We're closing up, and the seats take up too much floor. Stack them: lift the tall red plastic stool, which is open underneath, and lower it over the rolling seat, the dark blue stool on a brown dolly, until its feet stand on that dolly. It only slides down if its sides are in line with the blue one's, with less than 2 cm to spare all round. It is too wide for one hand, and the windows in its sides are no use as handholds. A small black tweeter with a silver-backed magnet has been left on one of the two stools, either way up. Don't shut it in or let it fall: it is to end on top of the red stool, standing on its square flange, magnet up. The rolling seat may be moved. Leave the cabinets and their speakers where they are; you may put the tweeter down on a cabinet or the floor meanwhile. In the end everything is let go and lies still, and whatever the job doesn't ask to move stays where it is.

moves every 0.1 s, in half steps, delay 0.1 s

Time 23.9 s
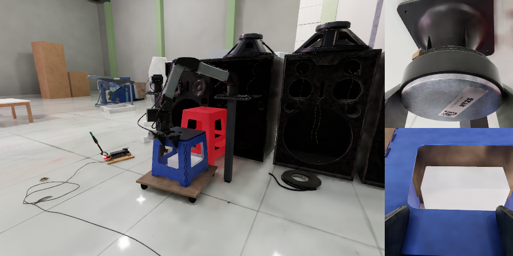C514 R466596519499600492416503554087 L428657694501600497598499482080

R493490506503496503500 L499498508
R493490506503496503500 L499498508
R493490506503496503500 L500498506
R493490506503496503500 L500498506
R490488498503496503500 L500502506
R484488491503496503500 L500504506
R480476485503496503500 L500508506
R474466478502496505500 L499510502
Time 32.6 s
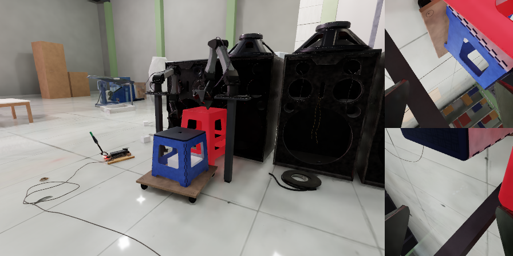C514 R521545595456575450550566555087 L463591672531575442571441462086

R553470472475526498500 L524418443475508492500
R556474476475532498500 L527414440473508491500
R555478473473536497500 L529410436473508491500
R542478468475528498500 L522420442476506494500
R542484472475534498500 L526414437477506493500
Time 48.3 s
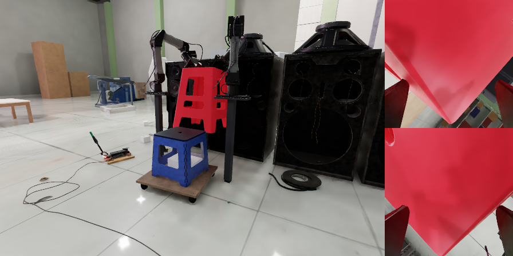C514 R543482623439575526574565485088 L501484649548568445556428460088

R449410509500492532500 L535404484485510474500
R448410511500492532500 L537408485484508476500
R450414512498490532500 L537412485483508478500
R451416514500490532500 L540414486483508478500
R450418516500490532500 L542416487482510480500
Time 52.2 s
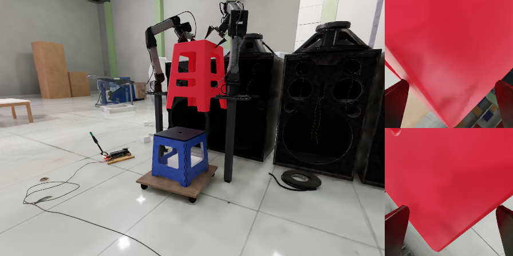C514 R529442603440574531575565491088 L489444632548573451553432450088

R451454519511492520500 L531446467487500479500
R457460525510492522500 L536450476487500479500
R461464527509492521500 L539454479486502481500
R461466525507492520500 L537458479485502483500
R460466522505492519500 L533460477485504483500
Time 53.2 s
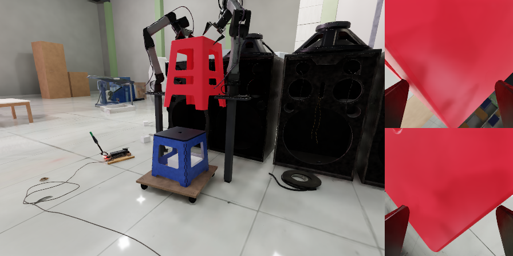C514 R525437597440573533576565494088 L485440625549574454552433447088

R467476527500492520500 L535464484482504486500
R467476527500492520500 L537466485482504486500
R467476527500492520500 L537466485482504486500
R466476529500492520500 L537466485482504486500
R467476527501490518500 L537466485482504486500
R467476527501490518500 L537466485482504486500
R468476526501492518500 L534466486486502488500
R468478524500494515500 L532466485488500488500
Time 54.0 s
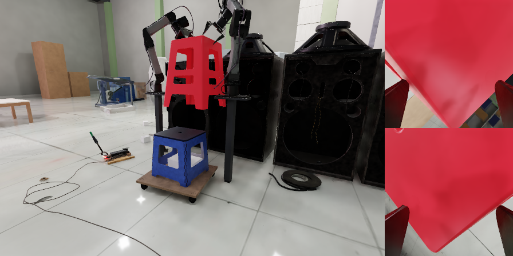C514 R525437596440573533576565495088 L485440625549574454552433447088

R464478518498496514500 L529466482489498489500
R462474514499498513500 L528466479490494492500
R457472510499500513500 L527462472492492492500
R456470508500502511500 L526462470494490493500
R453472509499504508500 L526462468496488494500
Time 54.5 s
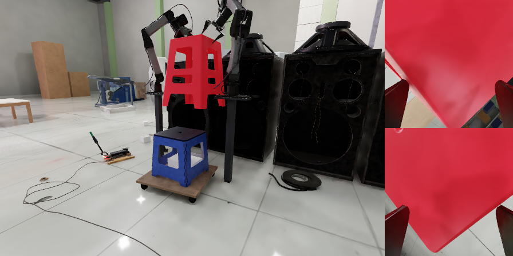C514 R523435593441573533576564495088 L483438622549576456552435445088

R453474513500506506500 L528466470496486494500
R456480518498508504500 L531472472500484496500
R456484523497510501500 L537476474502480496500
R459488526500514500500 L545484475503478497500
R460490529501516498500 L554490479506474500500
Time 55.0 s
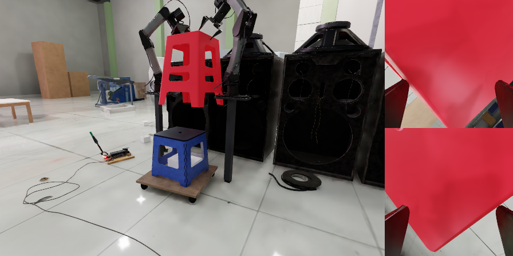C514 R518432586440573533577564497088 L478435615549577459552436443088

R458494532502520496500 L560494480510472498500
R460492538504522495500 L564494481513468495500
R459492541507526494500 L567496480514466493500
R460492544509528493500 L570496482515464489500
R458494548511530494500 L573494481515462485500
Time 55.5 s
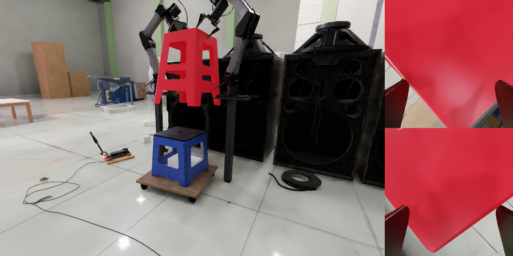C514 R514430579441574532577563497088 L474433607549578461551438440088

R458498550514532493500 L575494481517458481500
R457502551515534491500 L578494480516456478500
R456502553518536492500 L581492482515454474500
R454508559519538491500 L585492483517454470500
R450516562522540490500 L585492483516454466500
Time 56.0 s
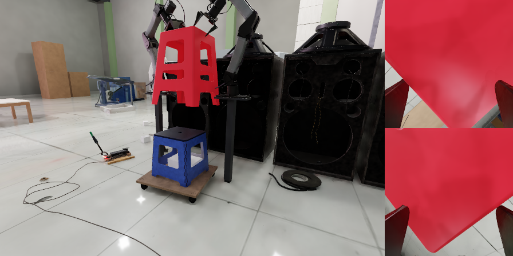C514 R510430572441575531578562498088 L469433599550579463550439438088

R445522564523542486500 L588494482518454462500
R440530566526544485500 L590496481519452460500
R440528566529544488500 L593498480518452458500
R442528567531546489500 L595498481518452456500
R443518565535546495500 L596494482517452453500
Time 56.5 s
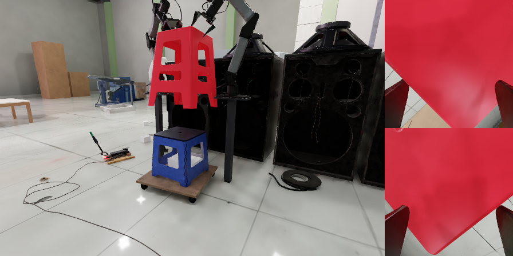C514 R506432566443576532579561498088 L465434592552578465547439436088

R443510563538546498500 L597484480514452450500
R443506565540546502500 L599482481514452445500
R444504566543548505500 L599480481513452443500
R443502565545548506500 L599482481514454441500
R442500567548548509500 L601478481513454438500
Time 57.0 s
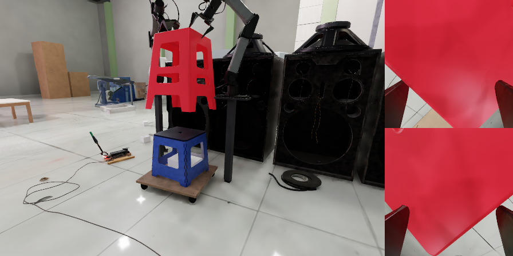C514 R503435558444577532581559499088 L461438583554578468544442432088

R441496564549546512500 L602476479512456434500
R442498562551544513500 L601476477511458431500
R439496559553540513500 L600478474512458429500
R438496556552538515500 L597474471510460428500
R436498554554536516500 L594472466508464428500
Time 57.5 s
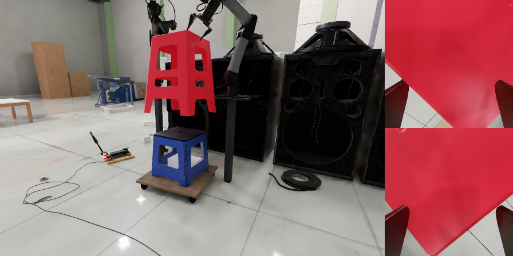C514 R501439552445576535581559501088 L459443577560576473539444427088

R435498553556536517500 L593472465509466426500
R432496550555534519500 L591472464509468426500
R430494549554532520500 L590470461507470425500
R434488550555530523500 L590468461505472426500
R432486550555528525500 L590466461505474426500
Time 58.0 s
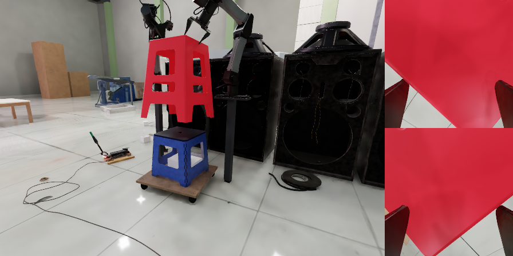C514 R498446546448577537584554505088 L456448570565573477533447422088

R430484544554526527500 L587460458499474430500
R430484542549526527500 L583456457497476434500
R432476550549526529500 L586448464494476437500
R431472551548526531500 L587442469489478437500
R434472550546526530500 L587436469487478438500
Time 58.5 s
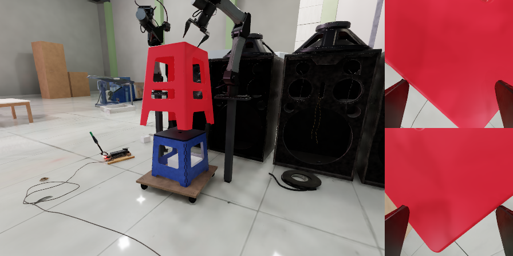C514 R495449542447574542583555508088 L456452564572567481527448419088

R451492534539518516500 L566458478496482453500
R463502526536514506500 L553472483503484462500
R469506522535512504500 L544484482507486468500
R472510521534510501500 L543490481509488469500
R474510522532510500500 L542492487510488472500
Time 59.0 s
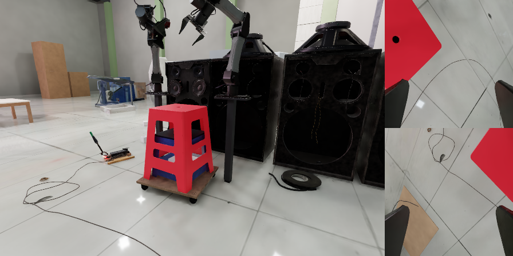C514 R490447542442566547578563507088 L460447560580557480525439425088

R477510525532510500500 L541492489510490472500
R477510525533508499500 L539492490510490472500
R478510528533510499500 L540490493510490472500
R477512529536510498500 L540490493510490472500
R477510529536510498500 L540490493510490472500
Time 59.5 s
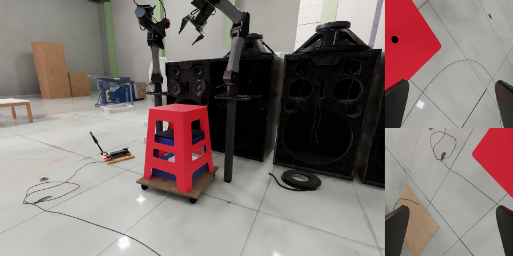C514 R490447541441566547577563507088 L460447559580557480525439425088

R479510530534510497500 L540490493510490472500
R480508533533510499500 L540490493510490472500
R484504532530510500500 L538490496509490473500
R491498533527508503500 L533484503506492476500
R496490531522506505500 L527478507502494479500
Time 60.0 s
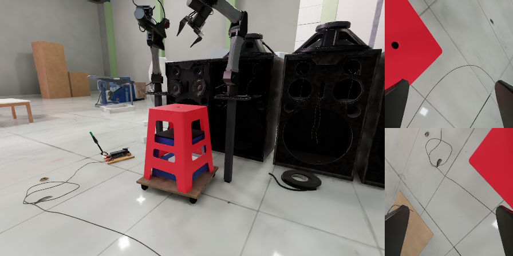C514 R487449541444565552579561510088 L461449557582554483523441423088

R496488524516506504500 L523478507501494483500
R499490519511504505500 L518484508501496487500
R499494513508502501500 L511490505501498492500
R501496507 L506496502
R503500503
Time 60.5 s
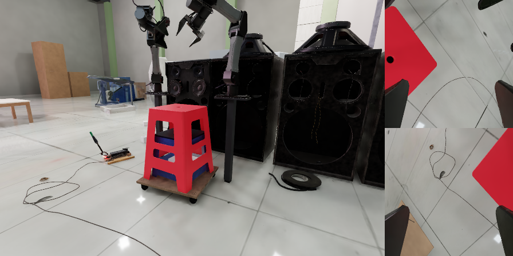C514 R486448544443559557577562513088 L465446557587547485520438424088

hold
hold
hold
hold
hold
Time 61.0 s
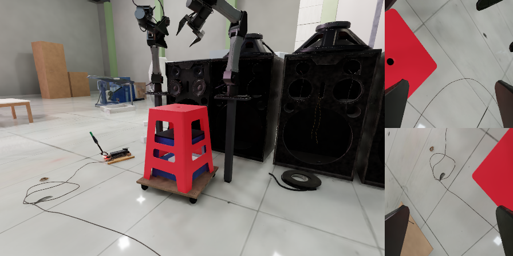C514 R486448544443558558577562513088 L465446557587546485520439423088

hold
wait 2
R501504498501496498500 L500506500503502503500
R502508496502494494500 L502512501506504502500
R502520494509488489500 L504522502516512504500
R506528492511482485500 L505534504524516506500
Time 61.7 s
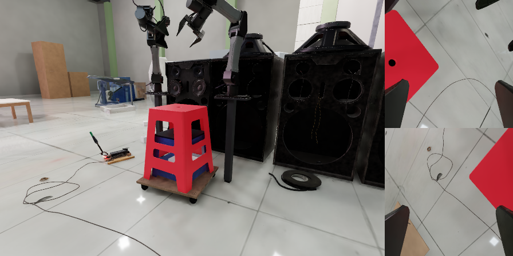C514 R487448544444559558578561515088 L465446557587546485519440422088

R506540490516476478500 L504542506532524507500
R505540487516470478500 L503542508535530510500
R503538482516466478500 L501542509536536508500
R503538477515464480500 L498542506536538508500
R501538472515462480500 L492544499536542508500
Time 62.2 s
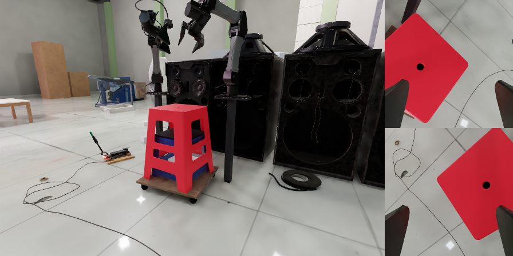C514 R489458545448560561585541533088 L468455558585551487510460409088

R500542470513462479500 L488544493534542506500
R498542469513462479500 L486546492534544506500
R498544469513462479500 L483546493533544505500
R499544467513460479500 L483546493533544505500
R499546467513460479500 L482546492531544504500
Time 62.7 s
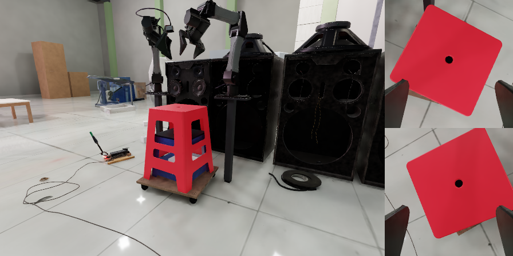C514 R491469542448561559581514557088 L467468558580558482486489402088

R498546469513460479500 L481546494531544504500
R498546469513462479500 L480548496531544504500
R497546471513462479500 L481546499529544503500
R497546471514462478500 L483546499529544503500
R497550475514462476500 L484546502529544503500
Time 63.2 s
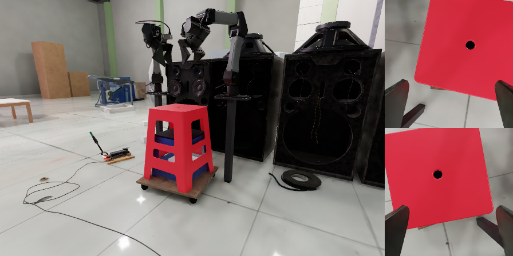C514 R493479540447563556566490574088 L465480558574564480463514408088

R499550476515462474500 L486544503528544505500
R498554478515460474500 L490544504530544506500
R498554478516460472500 L493544506530546506500
R500554478513460473500 L495546507530546506500
R498552478513460473500 L495550507530546506500
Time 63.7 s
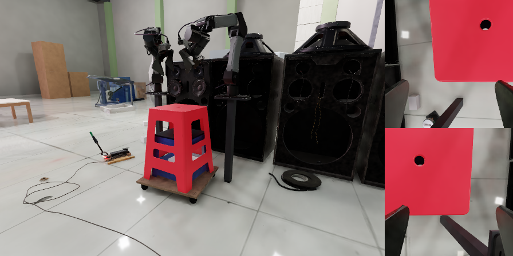C514 R495488540447565554545467583088 L465491561569570479442535427088

R498556478513460473500 L496550505529546508500
R498556478516460472500 L495552502527546507500
R497562475516460472500 L494558500530548506500
R498564473515460474500 L492564499530548506500
R499568471514460476500 L488570493531548504500
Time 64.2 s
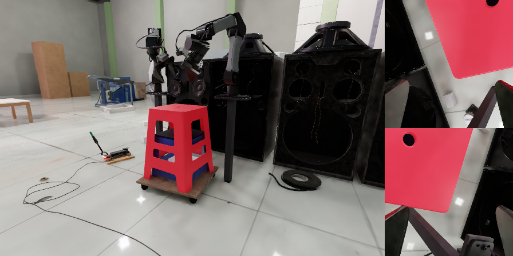C514 R497498540449568553517448583088 L465500564562575478426548453088

R498572469514460476500 L486580492533546505500
R499576467514460476500 L480588490535546504500
R499582465516460478500 L474590489534548501500
R504586465516460478500 L468592489534548501500
R506588464515462480500 L460592488532548500500
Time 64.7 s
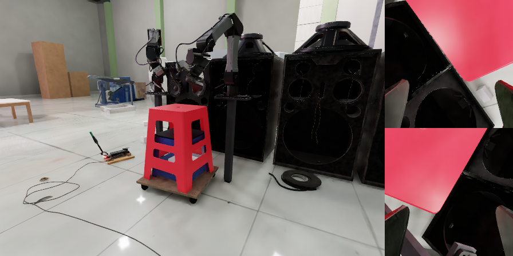C514 R499512537450569552486434574088 L465514564558580482418556486088

R508588466514462482500 L453594487532548500500
R510588470513464484500 L452594491531546498500
R509584473510470487500 L457592495527540498500
R504578476506476492500 L464584498522532498500
R498556480500484496500 L475560498513522499500
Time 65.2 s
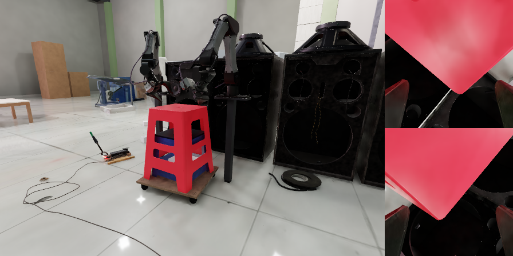C514 R503528535449569552460428557088 L459531564556582485421558520088

R495548481496490500500 L484550498506514500500
R492542484493494501500 L487546499504510502500
R494544484495494502500 L488548502504508502500
R496536488495496502500 L489542506504506502500
R496532490495498502500 L489536506504504502500
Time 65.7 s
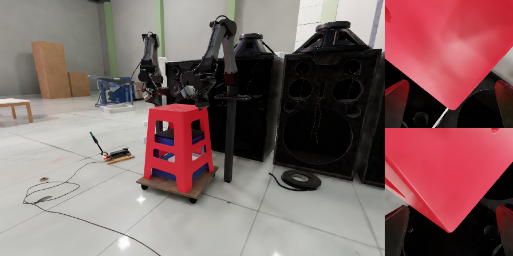C514 R503536534448569551456428553088 L458539562556582484423558528088

R496528490492498503500 L489532506
R497528492495498502500 L489532506
R497528492495498502500 L488532508
R497524492 L490528509
R497522492495500502500 L490528509
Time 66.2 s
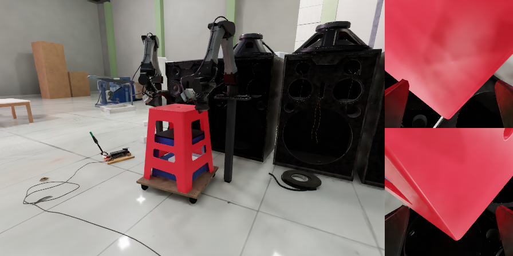C514 R503540534447569550455428553088 L458543562556582484423558528088

R498522495 L489528511
R498520495 L490524513
R500516496 L490520513
R500512496 L490516513
R500510496 L490516513
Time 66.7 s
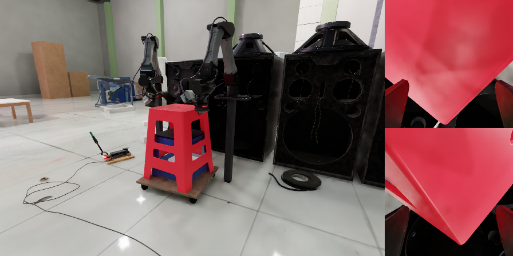C514 R503542533447569550456428553088 L458545562556582484423558528088

R501510498 L490516513
R499510497 L489516515
R501508498 L490514513
R501506498 L492510508
R501504498 L495504502
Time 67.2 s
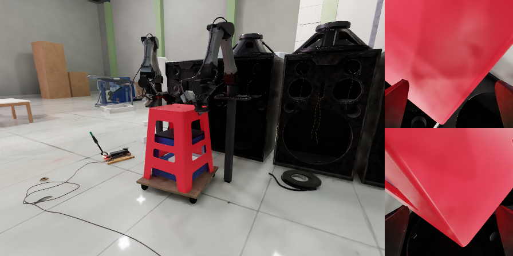C514 R502543533447569549456428554088 L457546563555582485424557529088

hold
hold
hold
hold
R501498498 L500498496
R501496498 L503496493
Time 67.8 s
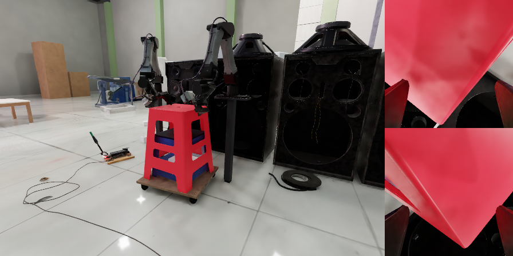C514 R502543533446569548456428555088 L457547563555582485424557530088

R496494500 L506494492
R492492503 L509492489
R490490504 L512490488
R490486504 L513486484
R488482504 L514482482
R487480501 L517478479496500500500
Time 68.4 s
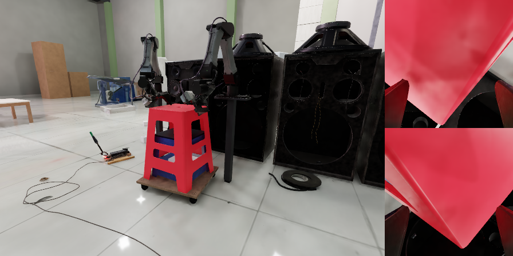C514 R502543533447570549455428554088 L457547563555582485424557531088

R484478498498500506500 L518476477494498500500
R481476494497500507500 L518476473492498499500
R479474493495500511500 L518472468488498497500
R479474493495500511500 L515474469488498497500
R480474492495500511500 L515474474490496498500
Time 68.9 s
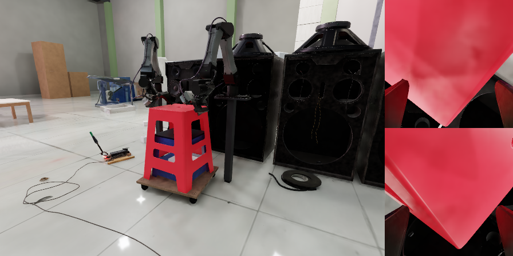C514 R502543534448570549454428552088 L458546562555582484424557532088

R482476492495500511500 L514474476490496498500
R482476492495500511500 L514476476490496498500
R483476495495500511500 L516476478490496498500
R483476495496502509500 L516476478490496498500
R484480496496502509500 L513478479492498499500
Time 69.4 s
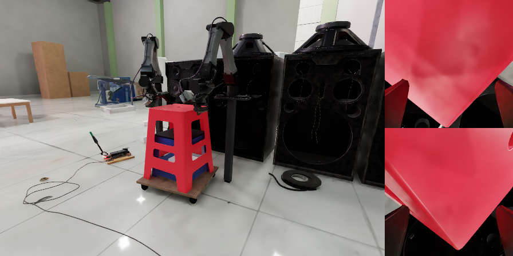C514 R501542534447570548455429554088 L459546561555582484424557531088

R489488500500502506500 L507480483494500500500
R494492500 L503484488
R496494498 L503484488
R496494498 L504486491
R496494498 L504488491
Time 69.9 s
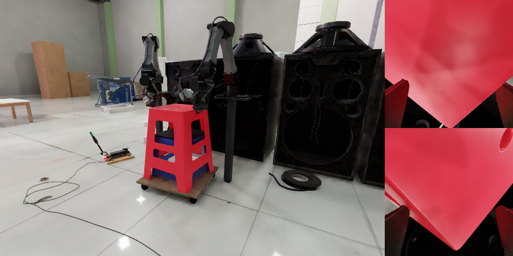C514 R500540534445569548457428555088 L459544560555582483424557530088

R496494498 L505492493
R496494498 L505494493
R496494498 L505494493
R496496500 L505494493
R496496498 L504494495
R496496498 L504496495
R496496498 L504496495
R496496498 L504496495
R496496498 L504496495
